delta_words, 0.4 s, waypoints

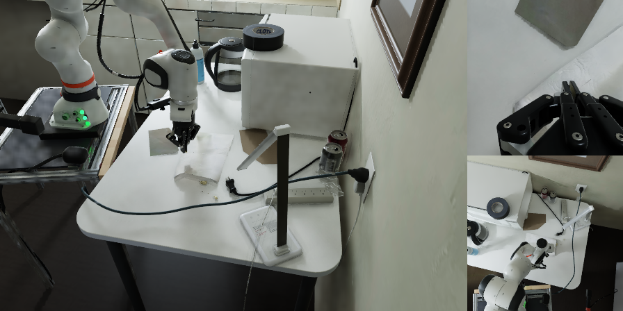R -177 743 920, -9 100 1, 72 6 69, 7. Camera 795, 0 64 76, 100 0 0

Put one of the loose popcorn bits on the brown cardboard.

R left 98 up 7 away 124 tipaway 2 ccw 5 tipleft 2 close 7
